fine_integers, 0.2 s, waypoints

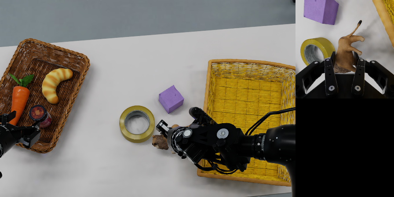R 387 -30 60, 33 16 -93, -63 -70 -34, 47. L 439 375 162, 64 -30 -71, 43 90 1, 74. Camera 99 56 1167, 35 -2 -94, -7 -100 0
38698,-3009,5968,-26399,10474,-3573,4708,43905,37479,16167,5314,23060,-2096,7361

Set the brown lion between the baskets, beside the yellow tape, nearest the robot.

38649,-2880,3554,-26417,10530,-3564,260,43918,37476,16142,5325,23052,-2086,7438
